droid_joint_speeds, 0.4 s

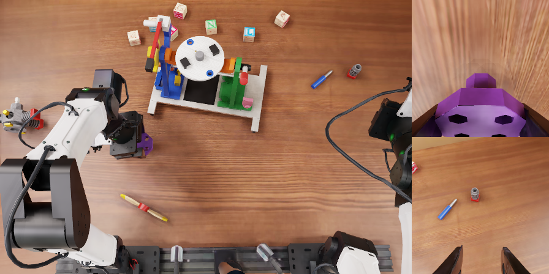R joints -18 55 48 -32 -1 0, 298 -341 237, 76 -23 -61, -29 -96 0, 31. L joints -1 99 60 -53 14 -93, 280 202 51, -4 -26 -96, 100 2 -5, 58. Camera 37 35 886, 30 0 -95, -1 -100 -1

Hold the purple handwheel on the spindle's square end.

[0.00, 0.00, 0.00, 0.00, 0.00, 0.00, 0.68, 0.00, 0.00, 0.00, 0.00, 0.00, 0.00, 0.52]
